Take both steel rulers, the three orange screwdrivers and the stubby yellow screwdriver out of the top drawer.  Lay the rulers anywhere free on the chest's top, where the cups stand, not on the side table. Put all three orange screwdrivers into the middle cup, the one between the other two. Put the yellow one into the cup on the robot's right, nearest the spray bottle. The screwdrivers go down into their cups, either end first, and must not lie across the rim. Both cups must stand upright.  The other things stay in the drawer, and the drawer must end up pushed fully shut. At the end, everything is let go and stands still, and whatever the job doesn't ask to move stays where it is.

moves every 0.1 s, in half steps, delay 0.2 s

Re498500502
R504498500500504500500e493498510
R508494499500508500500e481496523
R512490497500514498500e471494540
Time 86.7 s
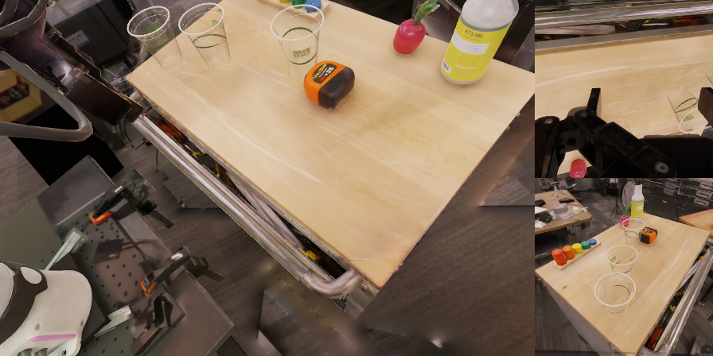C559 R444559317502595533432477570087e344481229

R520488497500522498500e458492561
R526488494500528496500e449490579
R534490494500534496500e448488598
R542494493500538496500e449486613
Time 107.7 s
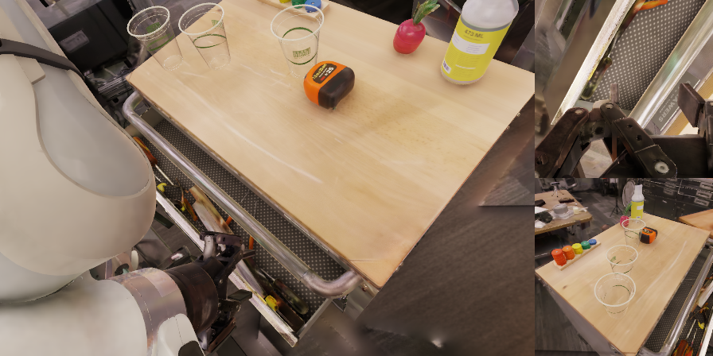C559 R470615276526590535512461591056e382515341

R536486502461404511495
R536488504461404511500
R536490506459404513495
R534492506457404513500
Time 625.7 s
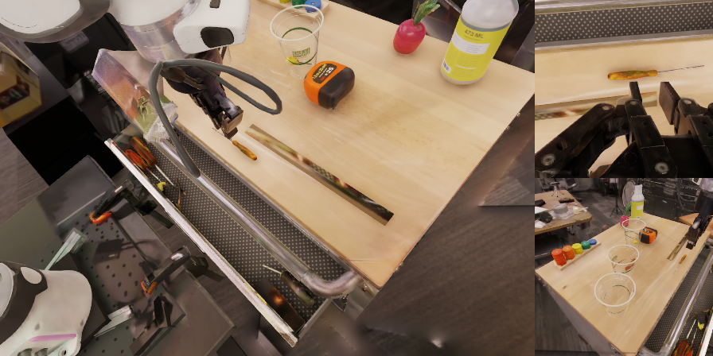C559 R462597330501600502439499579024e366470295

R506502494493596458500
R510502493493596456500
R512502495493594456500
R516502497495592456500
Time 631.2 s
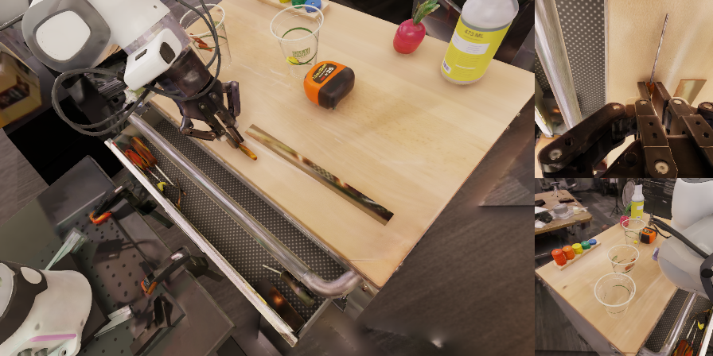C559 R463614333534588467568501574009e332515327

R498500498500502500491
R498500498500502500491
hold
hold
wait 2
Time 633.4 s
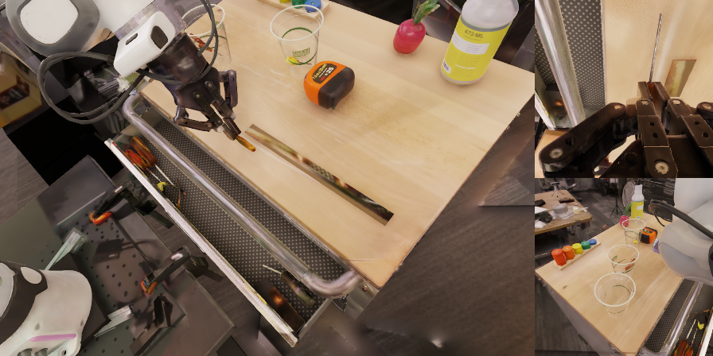C559 R463608334534588468569500572009e331514325

R498496496
R498500496
hold
hold
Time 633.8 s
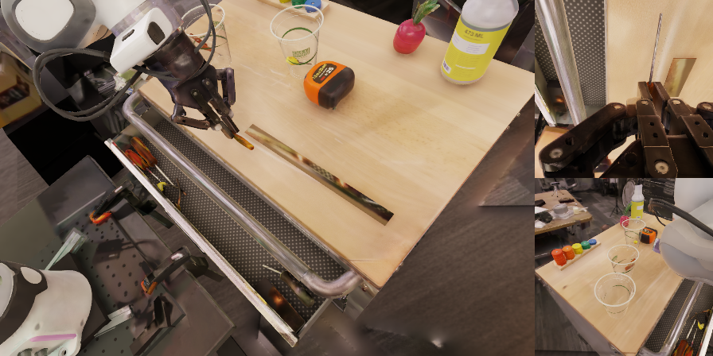C559 R462607334534588467568501573009e330513325

hold
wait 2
R480498477502496498491
R461496456504494498491
R455494449504494498491
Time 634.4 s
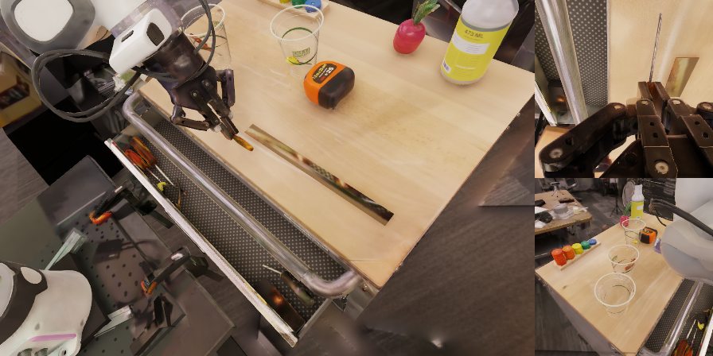C559 R462607333534588467568501573009e329513324

R446494441506492496491
R444494439510490495491
R454496445510490495491
R454502441510488495491
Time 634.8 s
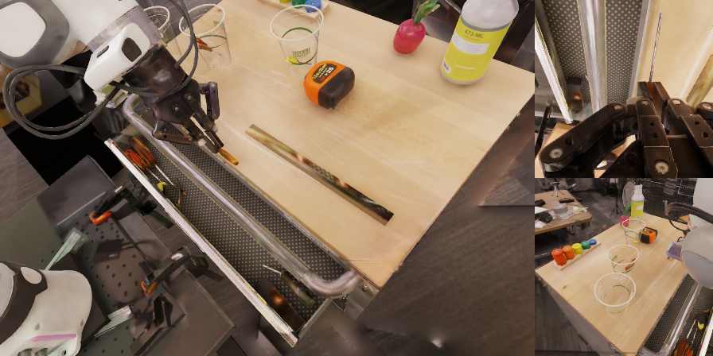C559 R455606325534588467568501573009e323513317

R452508437510486493491
R460510444508488495491e451500421
R467530450510486493491e466494436
R475546458512484493491
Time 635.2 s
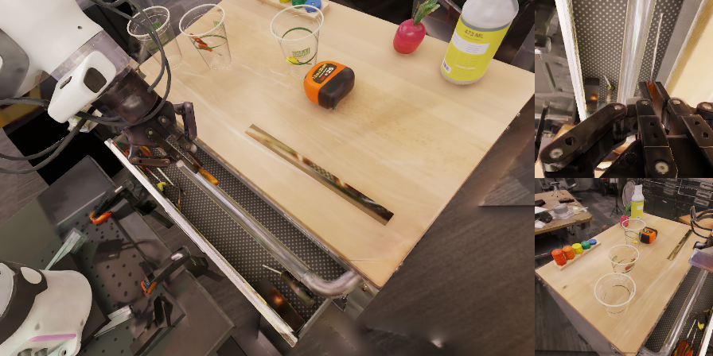C559 R447606316537588470566498575009e314512306

R488562465512484493491
R490572471508486495491
R493570480508488497491e534472536
R493568488508490499491e539478548
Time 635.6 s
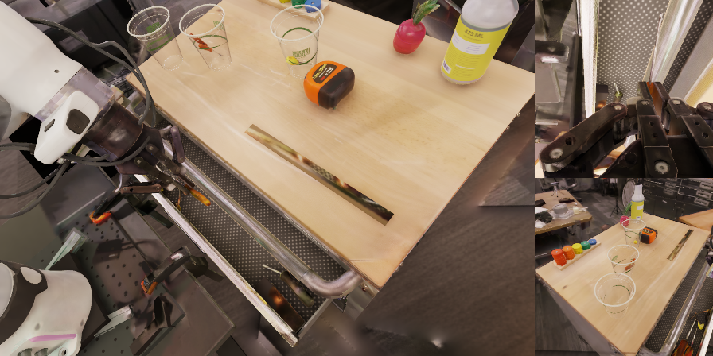C559 R443612310541588476561492578009e310512298

R500558494508490497491
R502550496506490498491
R504544504506488496491
R505542510506488496491
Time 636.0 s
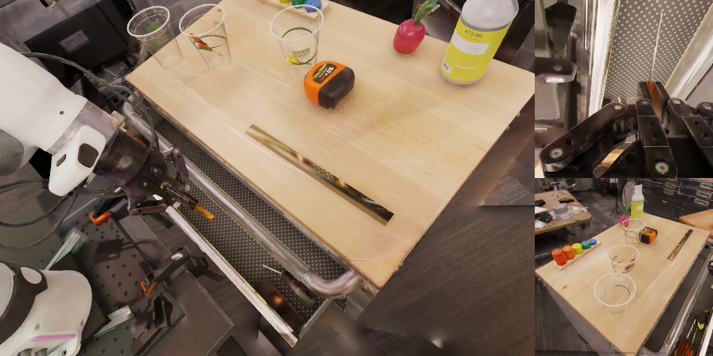C559 R442620307544588481558489581009e311512301

R505540512506488494491
R509536509504490494491
R510528507503490492491
R514524507501490490491
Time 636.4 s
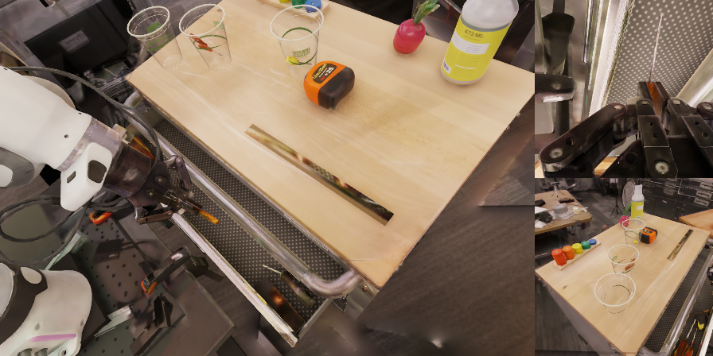C559 R441626307545588486554486583009e312514305

R516522505501492490491e508528530
R518522505501492490491e508530532
R518522505501492490491
R516516503499494492491
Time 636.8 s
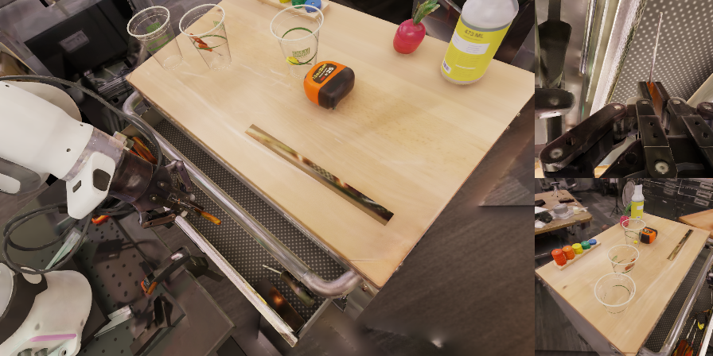C559 R440629308548587489550483585009e311518306

R516510503499496492491
R514506501500498494491
R512506501500498494491
R512506501
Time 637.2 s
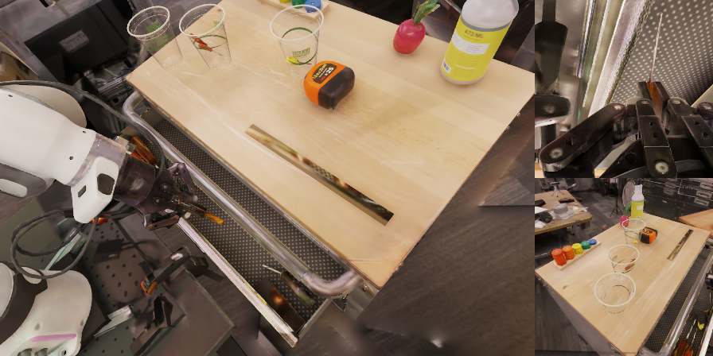C559 R441631308549586491548482586009e310521307

R510506501
R510504499
R508502499
R504502500
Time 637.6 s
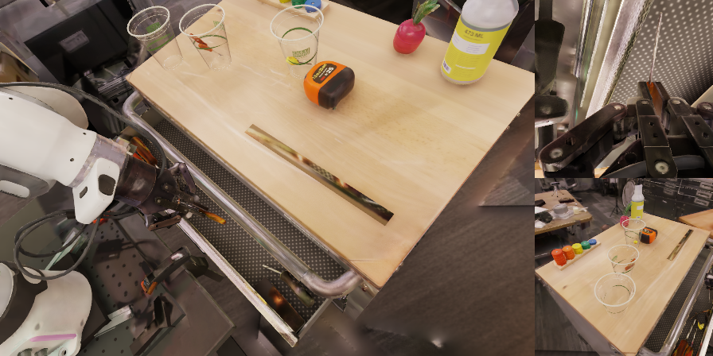C559 R442631308551586491547481586009e311522308

hold
Re504492502
Re502492500
hold
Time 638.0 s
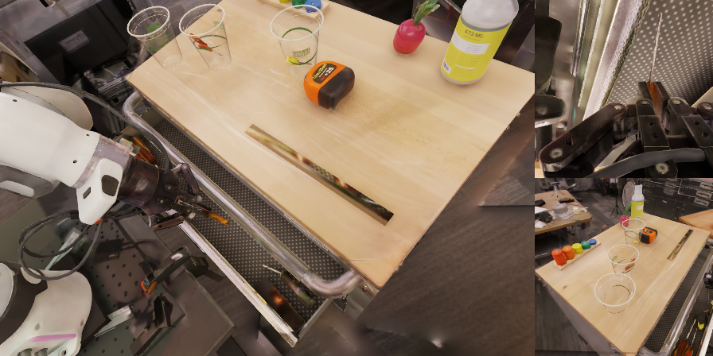C559 R443632308551585491547481586009e312522310

hold
hold
hold
hold
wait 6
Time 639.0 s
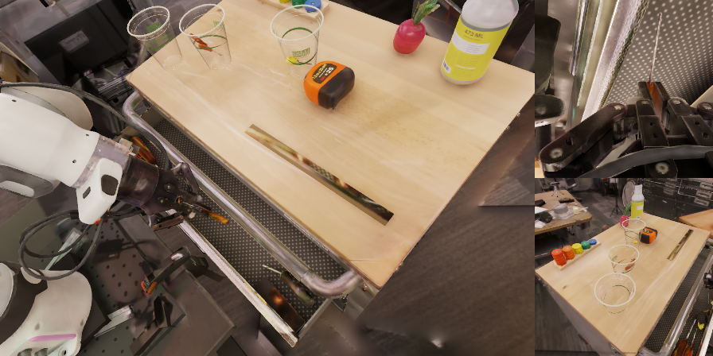C559 R443632308552585491547481586009e312522310

hold
R500500500496494494491
R502502502493488488491
R502506504491482485491
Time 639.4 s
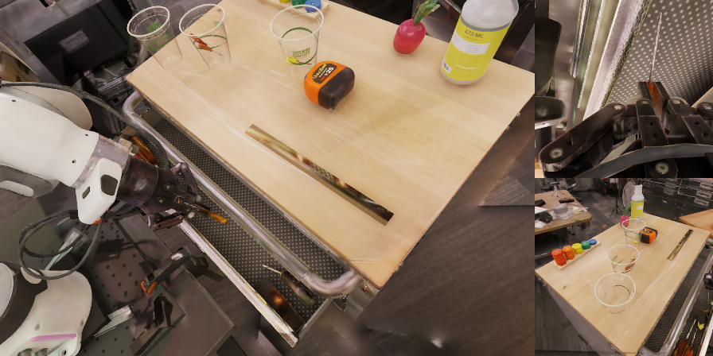C559 R443632309552585491546481587009e312522310

R503506510489478481491
R507502514489474481491e453572457
R513500513489470479491e449582449
R517498513491468483491
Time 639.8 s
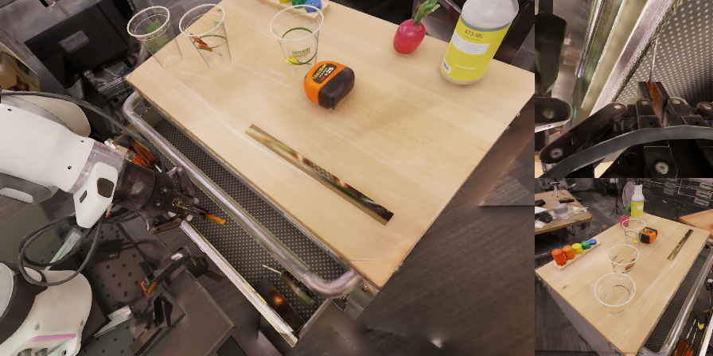C559 R441633308556582491539483591009e310524308

R519496513491466485491
R519494515493466484491
R517494515493464488491
R517496515493464490491
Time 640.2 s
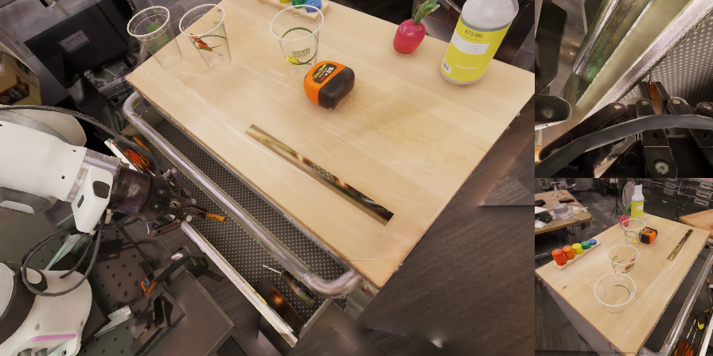C559 R441634308561579495527485595009e306529303

R521492513491464491491e459592416
R523490515491464491491e465590422
R525490516491464491491
R523492515489466491491
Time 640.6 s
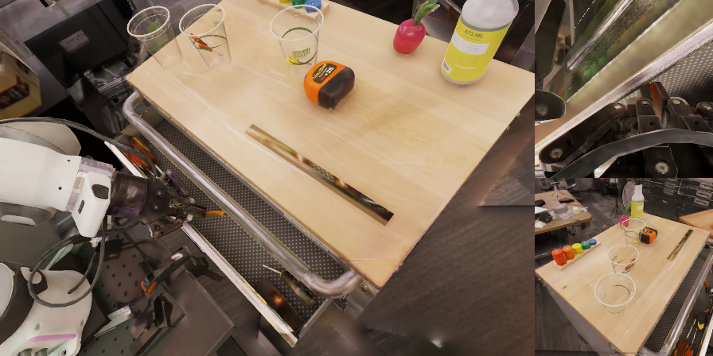C559 R440634310564577502511488599009e301537294

R523492515489466489491
R523492515487466489491
R523494515487466489491e488576433
R523494513483470489491e493568448
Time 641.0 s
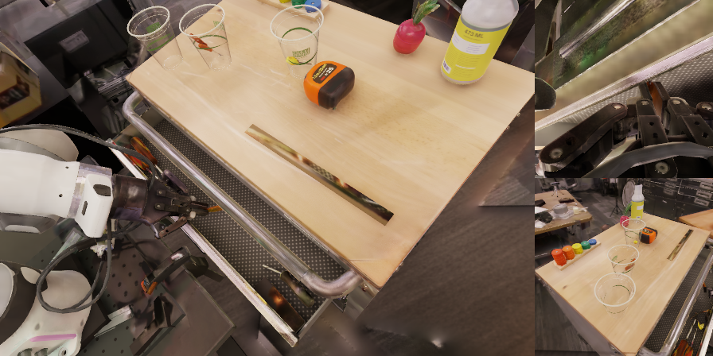C559 R442634311567574509494493600009e298545287

R521496513479474487491
R519502513477476487491
R519504515475478486491
R519506515475476488491e501552482
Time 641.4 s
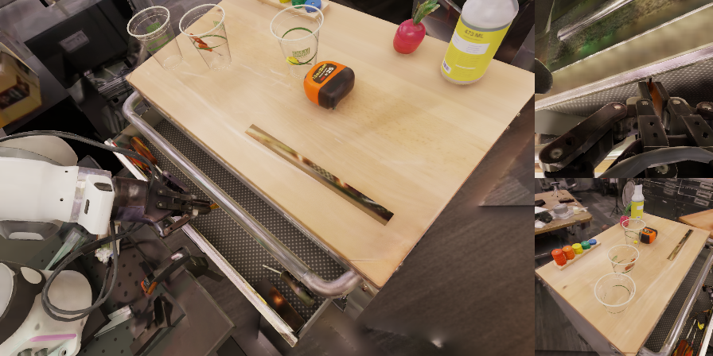C559 R443634312569571512482501598009e297550282

R519508515473474490491e501552482
R521510513475472492491
R521510513476472496491
R523512511480474499491e503554482
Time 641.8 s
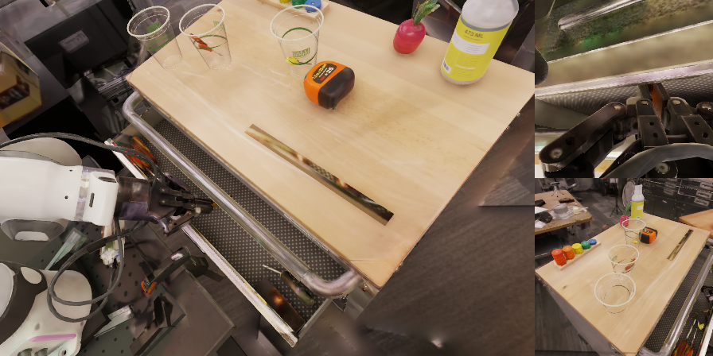C559 R443635313570570511472512595009e297553281

R521512511482474503491e505552486
R521510511486476507491
R521508511489478509491
R521506509491478511491e508540505
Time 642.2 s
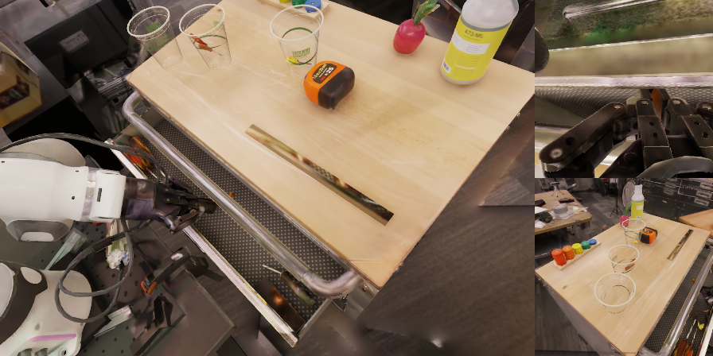C559 R444637314569571513463520591009e297556281

R521504509491478513491e509534515
R521500509495478514491
R521498509497480514491
R520496507499480516491e513522539
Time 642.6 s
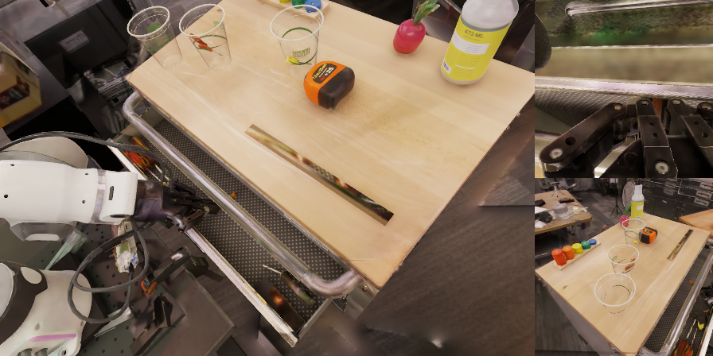C559 R445640315564575515453522585009e298559282

R518496507499478516491e515518549
R518494507501478516491
R518494507503478518491
R516494507505480520491e527514570
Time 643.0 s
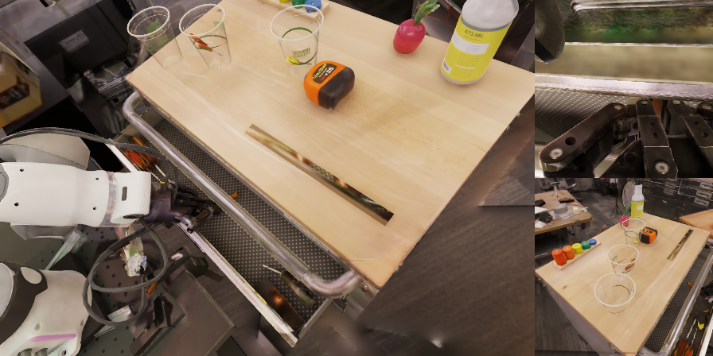C559 R445641315556580520444519580009e299560286

R514494507505482522491e533514582
R514496507505484522491
R514498507508484524491
R512494507505488516491e539514570
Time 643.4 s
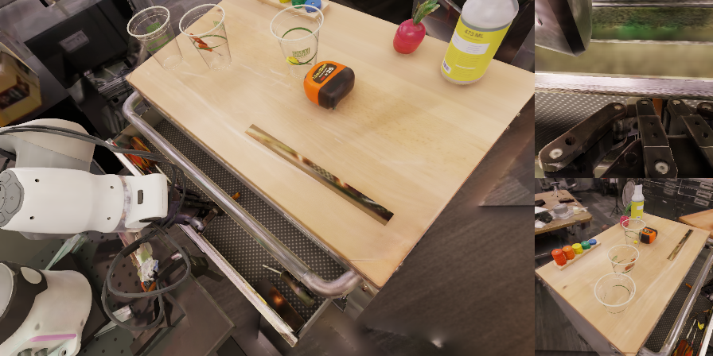C559 R446643315546585526435512575009e302560296

R514490507503492510491e527514542
R510490507500494504491
R503492508498494504491
R499494508498494504491
